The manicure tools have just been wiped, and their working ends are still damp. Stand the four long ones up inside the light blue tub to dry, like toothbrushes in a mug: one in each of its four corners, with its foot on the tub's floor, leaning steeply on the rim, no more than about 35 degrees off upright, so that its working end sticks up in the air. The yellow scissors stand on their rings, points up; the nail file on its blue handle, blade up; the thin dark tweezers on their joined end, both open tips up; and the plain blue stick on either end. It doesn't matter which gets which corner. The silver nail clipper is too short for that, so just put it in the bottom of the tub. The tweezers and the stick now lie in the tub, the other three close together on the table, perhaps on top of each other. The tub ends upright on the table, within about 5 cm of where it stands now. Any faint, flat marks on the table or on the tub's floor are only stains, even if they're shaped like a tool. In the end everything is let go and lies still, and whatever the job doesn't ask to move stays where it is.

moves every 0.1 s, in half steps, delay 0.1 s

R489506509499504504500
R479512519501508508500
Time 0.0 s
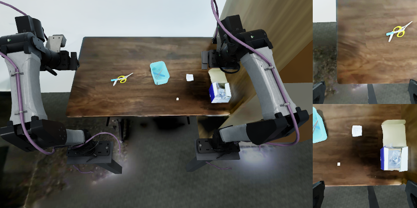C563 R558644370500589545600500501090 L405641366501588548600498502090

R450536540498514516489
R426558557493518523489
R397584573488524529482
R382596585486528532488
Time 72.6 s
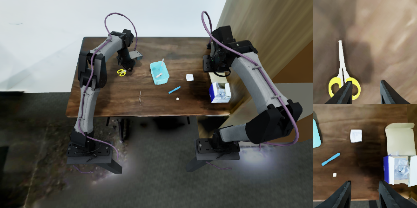C563 R558659378500588547600500501030 L456708416507600507563501423029

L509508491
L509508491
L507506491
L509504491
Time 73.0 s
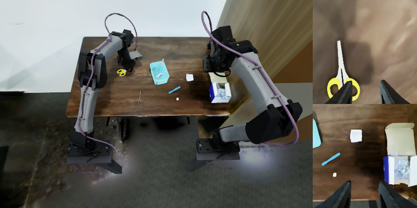C563 R558659378500588547600500501030 L456709416507600506563501423029

L507504491
L509504493
L507504493
L509504493
L509504493
L509504493
L509504493
L509504493
L508504503500504500500
L506506513504504503500
L503508537510504503500
L500510557516504504500
L497514564517504506500
L496518558515502508500
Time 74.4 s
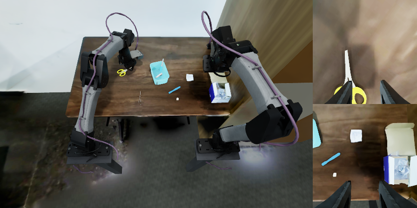C563 R558659378500588547600500501030 L457710420507599510562504422029

L495526540507502507500
L495530526503500506500
L492532511499500506500
L491530505497500506500
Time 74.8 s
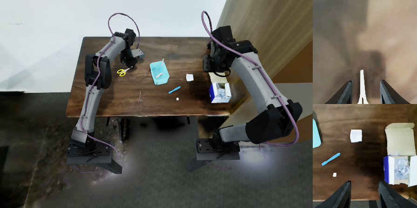C563 R558659378500588547600500501030 L458715426505599514561508421029

L493520505
L495514507
L493508505
L493508505
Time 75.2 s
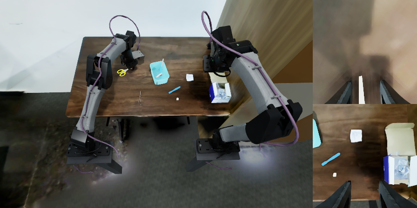C563 R558659378500588547600500501030 L458717426504599513561507421029

L493508505
L493508505
L493508505
L493508505
L493508505
L493508505
L493508505
L496508503
L496508501
L496508499
L496508499
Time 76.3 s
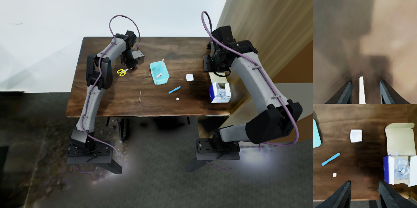C563 R558659378500588547600500501030 L458717427504599513561508421030

L492514501
L490520503
L490518503498500502495
L490518503498500502495
L490518503498498502492
L490518499497498504492
L492518497497498504492
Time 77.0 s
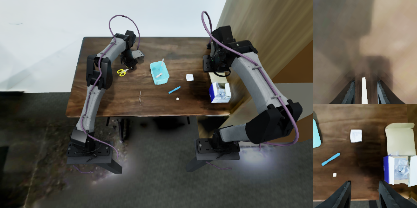C563 R558659378500588547600500501030 L458717427505599513560508421022

L492518497497498504492
L492518497497498504492
L492518497497498504494
L492518497497498504495
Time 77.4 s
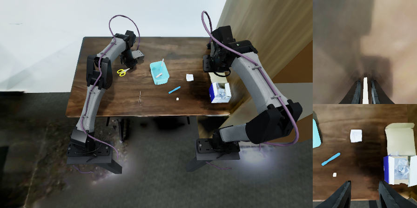C563 R558659378500588547600500501030 L458718427505599513560508421010

L492518497498498502495
L492518497498498502495
L494516497498498502495
L494516497498498502495
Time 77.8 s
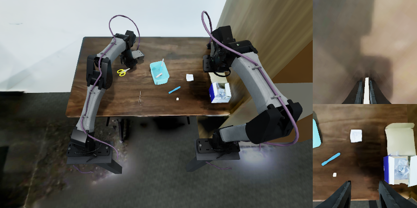C563 R558659378500588547600500501030 L457718427504599513560508421007

L494516497498500502506
L494516497
L494518497
L492516497
L494516497
L494516497
L494516497
L494516497
L494516497
L492516497
L494516497
L494516497
L494516497
L494506497
L496494499500498500500
L498472502504500501500
L499450504506500499500
L500426498511500495500
L501402492515502494500
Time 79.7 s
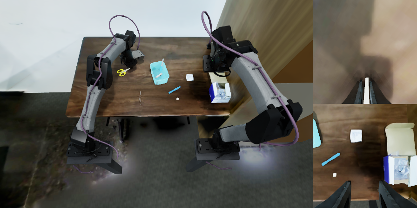C563 R558659378500588547600500501030 L457718427504599513560508421007

L517372478517508482500
L538342471518516470500
L583316471521532446500
L618306465522544428500
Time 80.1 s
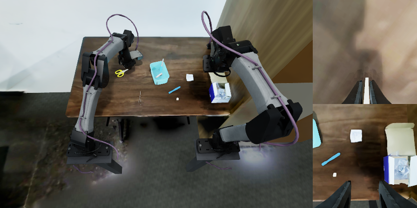C563 R558659378500588547600500501030 L457711422508599512558505419007

L647314455520558414500
L663324445518566408500
L669336440521572402500
L674338435523576400500
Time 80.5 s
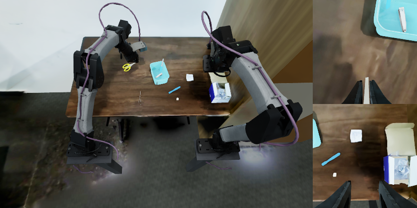C563 R558659378500588547600500501030 L472692418543589513540494408007

L673354430526576399500
L667362430530576397500
L653390430527572403500
L640408434524568408500
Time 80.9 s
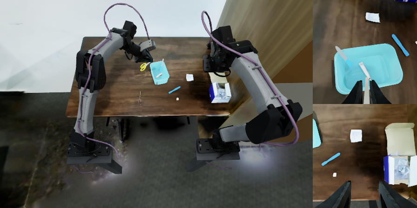C563 R558659378500588547600500501030 L494683411577563499506491401007

L612440446520556424500
L587476455514546439500
L553496467510530457500
L530506474508520471500
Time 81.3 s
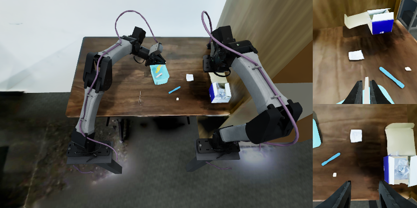C563 R558659378500588547600500501030 L510683406590539483482500402007

L517498478505514478500
L515488482504512482500
L513476482504510486500
L511472479502510488500
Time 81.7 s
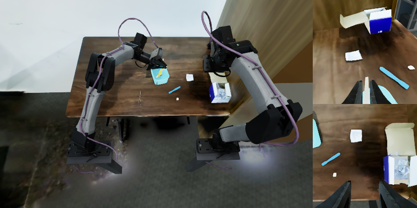C563 R558659378500588547600500501030 L511689405592535481479502402007

L511468479502510488500
L511466479502510488500
L511468479500510488500
L511466479500508488500
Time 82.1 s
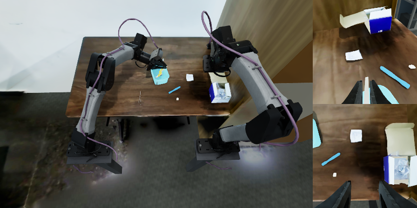C563 R558659378500588547600500501030 L511689405592535481479503402007

L511466479500508488500
L511466479500508488500
L511460481500510488500
L513458482500510488500
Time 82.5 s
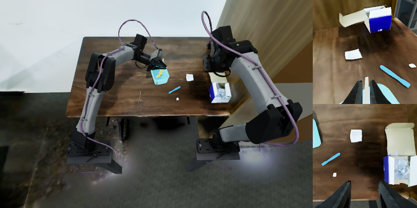C563 R558659378500588547600500501030 L511690405592535481479503402007

L513458482499508490500
L513456482500508488500
L512456483500508488500
L512456483500508488500
L513456482500508488500
L500500500500500500500
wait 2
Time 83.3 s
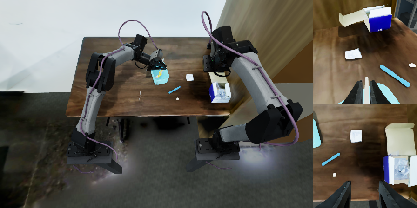C563 R558659378500588547600500501030 L511691405591536481479503402007

L507486493
L510462487501506492500
L517438478502510486500
L520426474502512482500
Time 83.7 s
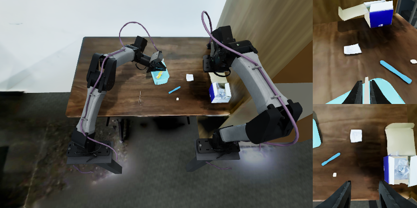C563 R558659378500588547600500501030 L511694405591537481479501402007

L517428476502512482500
L513430480502510484500
L513432482504510484500
L513434482504510486500
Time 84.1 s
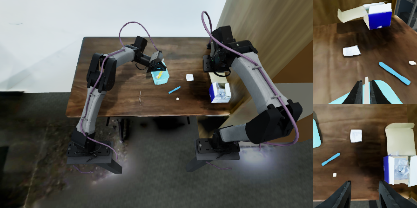C563 R558659378500588547600500501030 L511694405591536480479501402007

L513434482504508486500
L512434483504508486500
L512434483504508486500
L512434483504508486500
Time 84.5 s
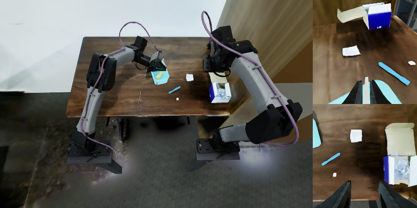C563 R558659378500588547600500501030 L511694405591536480478501402007

L512434483504508486500
L512434483504508486500
L512434483504508486500
L512434483504508486500
L512436485506508489500
L510442489505506491500
L505458495505504493500
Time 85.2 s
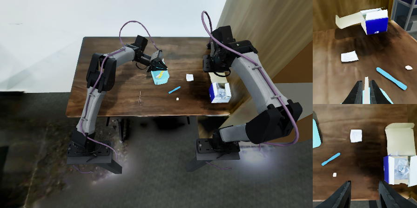C563 R558659378500588547600500501030 L512690403592533478476502403007

L502472498
L500480500
L500482502
L500482502
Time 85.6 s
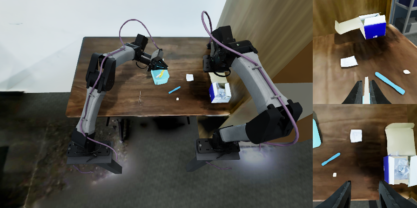C563 R558659378500588547600500501030 L512688403592531477475502403007

L500482502
L500482502
L500484502
L500482502
L500484502
L500484502
L500484502
L500484502
L504488503
L506496501503500496500
L510514497501502496500
L515530494499504496500
L513544490494504497500
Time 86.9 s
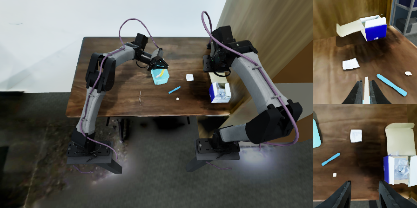C563 R558659378500588547600500501030 L513686403593530477474505403007

L512558487492502499500
L508568489490502501500
L505570493489500505500
L503564494489500505500
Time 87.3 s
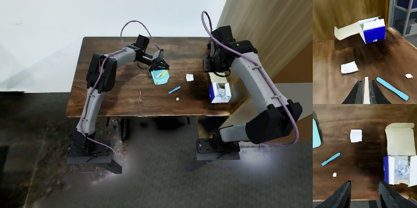C563 R558659378500588547600500501030 L515687402593527476473507404007

L503568494489500505500
L501568494487500506500
L501568492487500506500
L499570492487500506500
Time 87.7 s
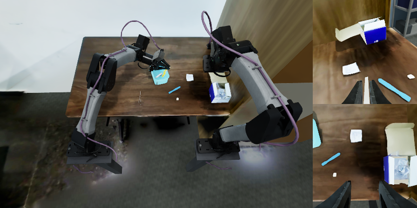C563 R558659378500588547600500501030 L515686402593527476473509404007

L499570492485500506500
L499570492485500506500
L499568492485500506500
L499570492485500508500
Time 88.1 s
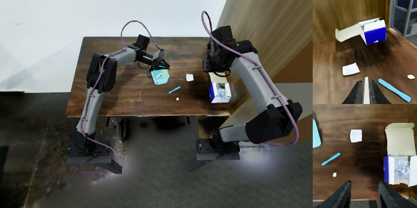C563 R558659378500588547600500501030 L515686402593527476473509404007

L499570492485500508500
L499570492487500508500
L499570492487500508500
L499568492487500508500
L499568492487498508500
L499568492487498508500
L500500500500500500500
L500500500
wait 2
L500518500498500502500
L500550498491500505500
L501564496487498506500
L499564496487498506500
L499564496487500506500
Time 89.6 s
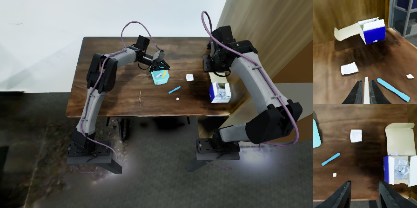C563 R558659378500588547600500501030 L515687402593527476473508404007

L499562494487500506500
L499562494487500506500
L499562494487500506500
L499562494489500507500
L499562494489500507500
L499562494487500506500
L499562494487500508500
L499562494487500506500
L499562494489500507500
L499562496489500507500
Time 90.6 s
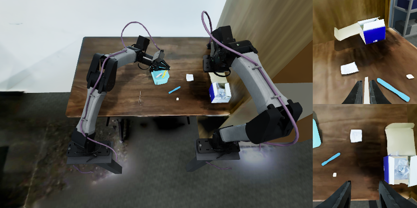C563 R558659378500588547600500501030 L515688402593527476473507404007

L499560496489500507500
L499560496489500507500
L500500500500500500500
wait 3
L500520498496500501500
L501548496491500505500
L499564496489500507500
L499562496489500507500
L499562496489500507500
L499560496489500507500
L499562496489500507500
L499560496489500507500
L499560496489500507500
L499560496489500507500
L499560496489500507500
L499560496489500507500
L501554496491500507500
L500534498493500505500
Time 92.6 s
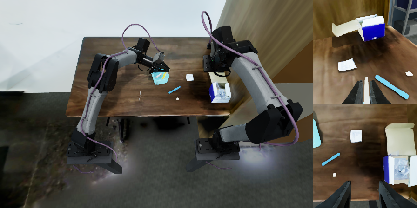C563 R558659378500588547600500501030 L515692401593527475473504404007

L502510500
L502496502
L502494502
L502494502
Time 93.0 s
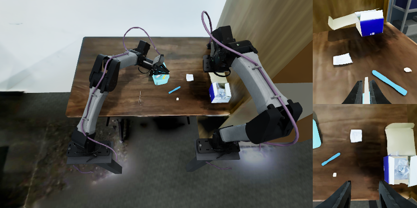C563 R558659378500588547600500501030 L515696401592528474473500404007

L502494502
L502494502
L502494502
L502494502
L502494502
L502494502
L502494502
L501496504502498500527
L501496504502498500527
L501496504502498500517
L499496504
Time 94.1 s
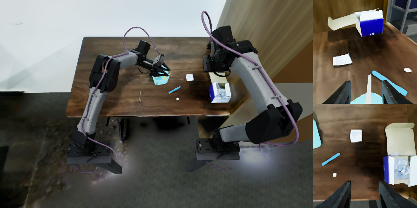C563 R558659378500588547600500501030 L515696400592528474472501404033

L499496504
L500498502
R490506501502504500500 L496478501
R480512501504510499500 L492460501
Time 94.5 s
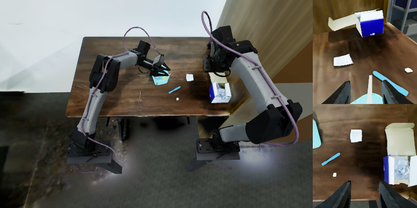C563 R558659378500588547600500501030 L515696401592528474472502404033

R442532496507514495500 L478426501504494503500
R408550492511516493500 L465390503505490505500
R375568487515518492500 L431372501504476515500
R360578491519522492500 L398378494499462524500
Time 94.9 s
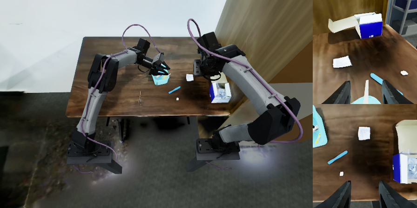C563 R546664375502588548600497502030 L514689400592529475474500404033

R354582492527524494500 L355416483485442536500
R351582494533524496500 L333448478476428545500
R353578494538522501500 L324470470469418548500
R351576496544520506500 L323474468469414548500
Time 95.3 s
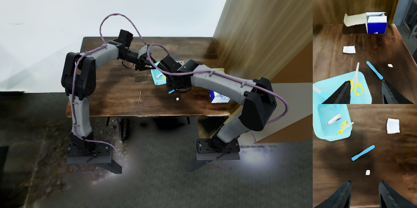C563 R519679369507584554600491501030 L493674395590543497499493400033

R347570496547516512500 L319476464468410546500
R339562497550512517500 L316478459466408544500
R341556499549506523505 L314482455464404542500
R347556498547504524505 L313486451464402540500
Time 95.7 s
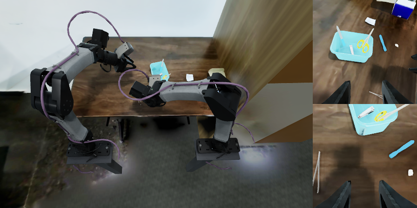C563 R495696365507574567600490500031 L466666389574562526542486411033

R387556499538504521500 L314490445465400536500
R417554503530504516500 L312490443465400534500
R458538509521504511500 L311490438467398532500
R483524510515506506500 L313486439470398530500
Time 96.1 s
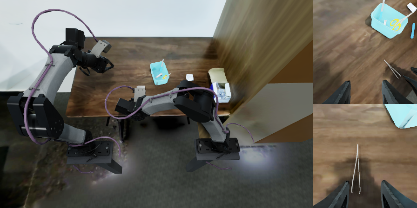C563 R477708362501565576600497502035 L439660383546576547580487442033

R493508509512504504500 L328478445476404525500
R499502508510504499500 L341466452485412524500
R501506504508504497500 L380470464491432519500
R506506503509504495500 L411476470496450516500
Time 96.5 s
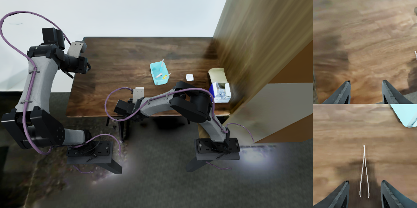C563 R475709363499563578600501501035 L415656376514585551598493484033

R504506503507504495500 L446488481497470510500
R504504503506502497500 L467496490497480506500
R504504503506502497500 L478498497497488504500
R504504503506502497500 L482502500497490504500
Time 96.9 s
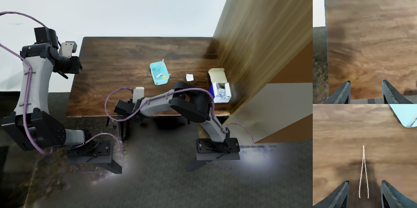C563 R475710363499562578600501500035 L408655374505586550600497497033

R506506503507502495500 L484502502497492504500
R506506501507502495500 L484504500497492504500
R506506501507502495500 L484502500500492502500
R508506501507502495500 L484498500500492502500
